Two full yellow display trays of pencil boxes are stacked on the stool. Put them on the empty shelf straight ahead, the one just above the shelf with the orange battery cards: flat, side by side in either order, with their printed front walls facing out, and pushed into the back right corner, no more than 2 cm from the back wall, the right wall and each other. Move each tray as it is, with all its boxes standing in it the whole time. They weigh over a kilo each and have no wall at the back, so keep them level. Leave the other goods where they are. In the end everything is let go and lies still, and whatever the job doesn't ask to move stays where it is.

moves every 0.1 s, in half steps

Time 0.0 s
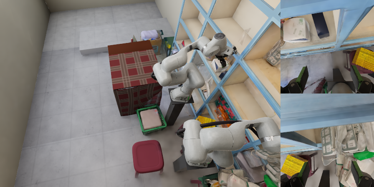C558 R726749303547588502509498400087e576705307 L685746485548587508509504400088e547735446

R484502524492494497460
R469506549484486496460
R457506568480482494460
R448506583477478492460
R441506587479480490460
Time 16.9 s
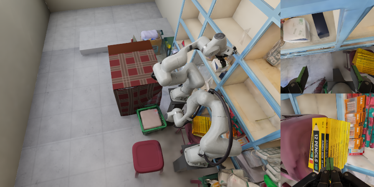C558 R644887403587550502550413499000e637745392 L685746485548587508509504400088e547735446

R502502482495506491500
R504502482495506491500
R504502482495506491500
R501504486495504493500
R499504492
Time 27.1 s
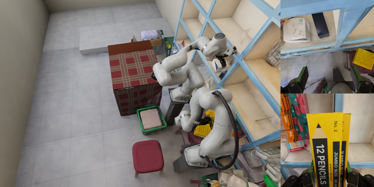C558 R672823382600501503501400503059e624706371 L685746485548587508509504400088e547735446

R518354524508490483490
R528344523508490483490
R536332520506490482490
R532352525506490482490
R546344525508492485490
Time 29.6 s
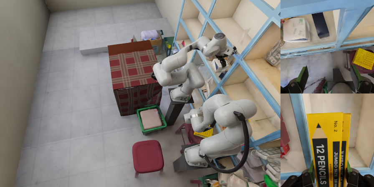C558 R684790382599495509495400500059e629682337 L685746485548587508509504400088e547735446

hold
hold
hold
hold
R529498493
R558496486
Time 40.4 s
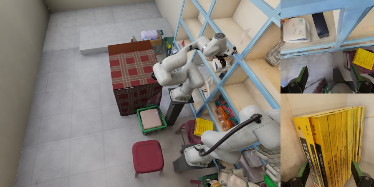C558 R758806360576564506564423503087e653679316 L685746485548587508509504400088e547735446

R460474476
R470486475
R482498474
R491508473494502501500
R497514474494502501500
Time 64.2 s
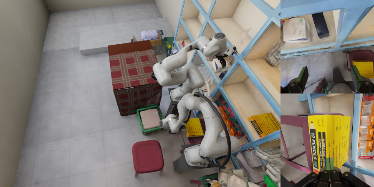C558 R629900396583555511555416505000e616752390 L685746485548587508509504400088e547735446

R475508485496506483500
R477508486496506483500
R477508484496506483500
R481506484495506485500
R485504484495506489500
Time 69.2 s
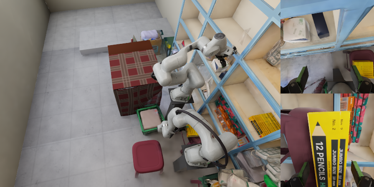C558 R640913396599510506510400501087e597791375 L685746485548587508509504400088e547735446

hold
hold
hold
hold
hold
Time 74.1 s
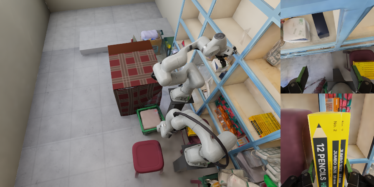C558 R639904396600496505496400500060e593791372 L685746485548587508509504400088e547735446

hold
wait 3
R502464500500498498490
R502430502500498496490
R506394503
R507366507503498494490
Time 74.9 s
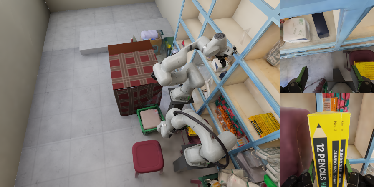C558 R640898396600495505495400501060e593786374 L685746485548587508509504400088e547735446

R527350509
R548346507504500496490
R572348507
R590352509502500500490
R599358512
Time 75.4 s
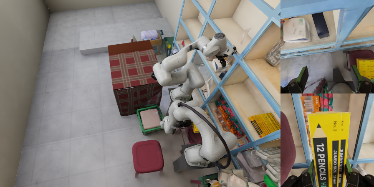C558 R647876397600490503490400501060e594766381 L685746485548587508509504400088e547735446

R599364514503498506490
R593366513503498506490
R587366515503496508490
R565360512503492508490
R547354509503488508490
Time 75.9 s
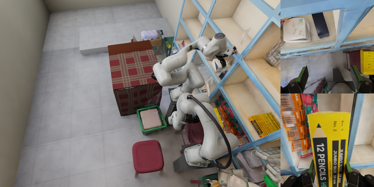C558 R666851398599490501490401501060e604740383 L685746485548587508509504400088e547735446

R526346505503486508490
R514342503503482508490
R508338505501482508490
R506336505501480508490e544330402
R503334506499480506490e549334388
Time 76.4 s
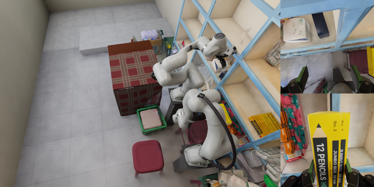C558 R671825395599491506491400500060e610714373 L685746485548587508509504400088e547735446

R503332508499480506490
R513336513499482506490
R522342518501484506490
R542356526501486508490
R555366532501486508490
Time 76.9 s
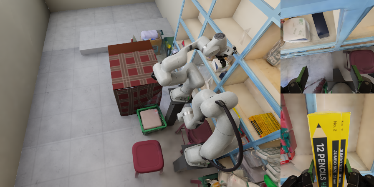C558 R676800394599492513492400500060e619692354 L685746485548587508509504400088e547735446

R541402532501488508490
R523438530501490508490
R501466532501492506490
R488482541502490504490
R483488547502490502490
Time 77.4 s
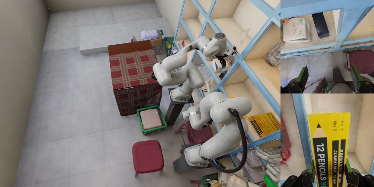C558 R682791392599494513494400500060e626684342 L685746485548587508509504400088e547735446

R481488550502490502490
R484486545502492502490
R486486535
R490488521
R493492507
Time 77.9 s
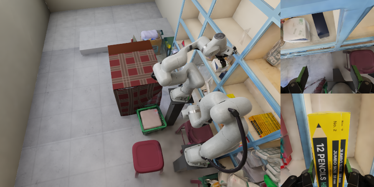C558 R680790398599495516495400499060e626684342 L685746485548587508509504400088e547735446

R498496498
R499500494
R501500494
R501502494
R501502492
R501502494
R501500494
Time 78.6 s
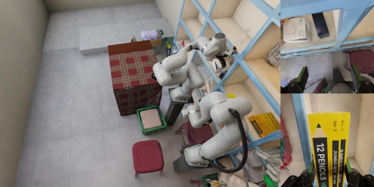C558 R680790398598495517495400500060e626684341 L685746485548587508509504400088e547735446

hold
hold
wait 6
R530502505
R559500512
R583500518
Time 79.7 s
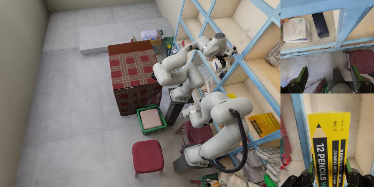C558 R681790398598495517495400500060e626684341 L685746485548587508509504400088e547735446

R604498522
R612498521
R610498521
R606496523500502502490
R604496524
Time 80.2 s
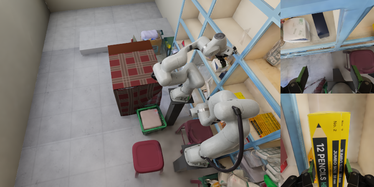C558 R700789402598495517495400499060e633684342 L685746485548587508509504400088e547735446

R602496526
R605494531
R609494533
R609494535500504502490
R613496535
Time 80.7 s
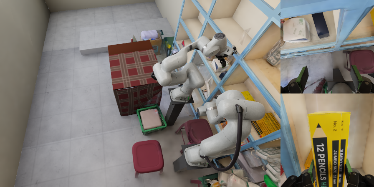C558 R715789404599496517497400498060e638683342 L685746485548587508509504400088e547735446

R615498538
R605502535496502502490
R601510532493502505490
R599518532493502511490
R597522532492500515490
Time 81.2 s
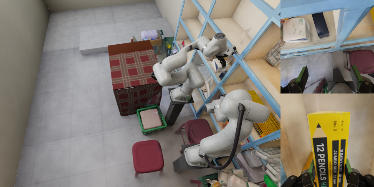C558 R731789407599503515503400499060e643683341 L685746485548587508509504400088e547735446

R597522532494500516490
R590524527494500516490
R580526524495500514490
R562522522493500509490
R554524523493498507490
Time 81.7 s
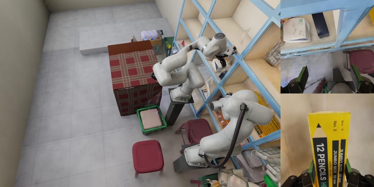C558 R741792409598514514514401500060e647684340 L685746485548587508509504400088e547735446

R548528523493498505490
R544524522496498504490
R542524520496498504490
R540524520
R538520518496498502490
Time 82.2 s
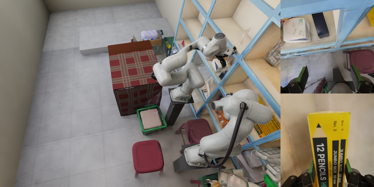C558 R742795409597518515518402501060e648684342 L685746485548587508509504400088e547735446

R536522518496500502490
R537524516498500504490
R537522516e519516528
R541520516
R543518516498500502490
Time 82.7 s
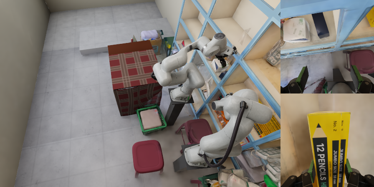C558 R743798410597521514521402502060e648685343 L685746485548587508509504400088e547735446

R540516518
R536514518
R532512519
R530510519
R528510519
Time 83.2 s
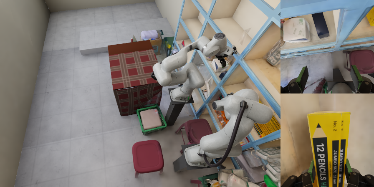C558 R744798410597521514521402502060e649685343 L685746485548587508509504400088e547735446

R528510519
R527510515
R521510510
R512508505
R500508500
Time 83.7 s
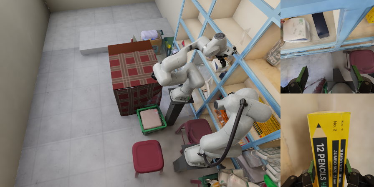C558 R749799412597521515520402503060e651687346 L685746485548587508509504400088e547735446

R494508497
R494508495
R494508495
R494508495
R494508495
R494508495
R494508495
R494508495
R494508495
R504512498499500510528
R514516499496500518528
R524524500495500532528
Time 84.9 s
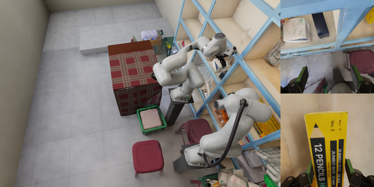C558 R750799413596523515523403504072e651687346 L685746485548587508509504400088e547735446

R528530501494500540522
R522528498496500536510
R514524497497502534500
R513518495497504532500
R513516495495504534500
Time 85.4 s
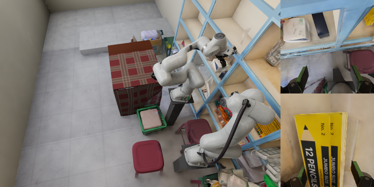C558 R753804413590541516541409508088e654686344 L685746485548587508509504400088e547735446

R511510495497506528500
R511508495497506526500
R506508497498506524500
R506508499498506524500
R508502501500504520500
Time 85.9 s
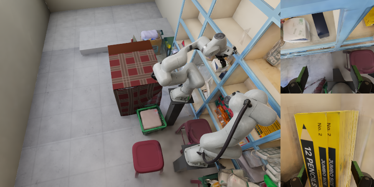C558 R753807413584552514551415510088e656686343 L685746485548587508509504400088e547735446

R508500501501504514500
R506498501501504510500
R506498501501506508500
R506496501501506508500
R506496501501504508500
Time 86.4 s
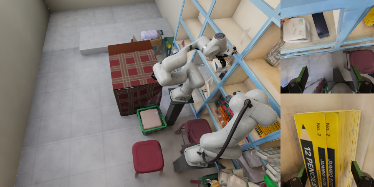C558 R753808412582556513555417510088e656686343 L685746485548587508509504400088e547735446

R506496501503504506500
R506496503
R506494503
R506494503
R506494503
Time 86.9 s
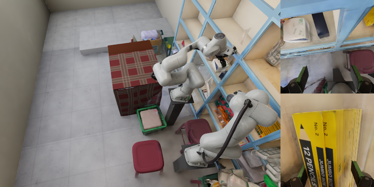C558 R753808412580558512558419508088e656686343 L685746485548587508509504400088e547735446

R504496502
R504496502
R502498500
hold
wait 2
R496504500498500504500
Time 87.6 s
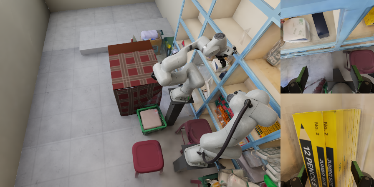C558 R754807413581558512557418508088e656686343 L685746485548587508509504400088e547735446

R492508497497500510500
R482508496497498514500
R470508495498498516500
R460500494499498512500
R454492493499500508500
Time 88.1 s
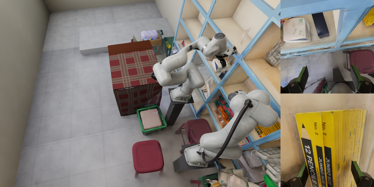C558 R753809413577563511562422510088e657686342 L685746485548587508509504400088e547735446

R455486491
R443476490
R431466487
R439468488
R449474487
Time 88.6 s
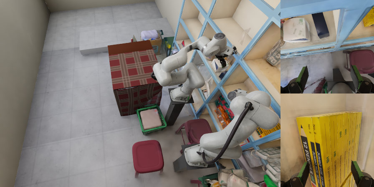C558 R749805413576564512563423509088e655684338 L685746485548587508509504400088e547735446

R456496482
R460512478
R464522480
R469518485
R479510492
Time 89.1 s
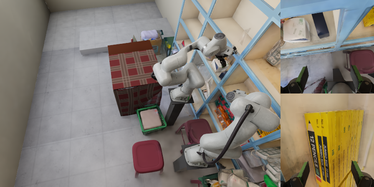C558 R744805411576565511564424510088e653683335 L685746485548587508509504400088e547735446

R490500497
R498494500
R502494500
R504496500
hold
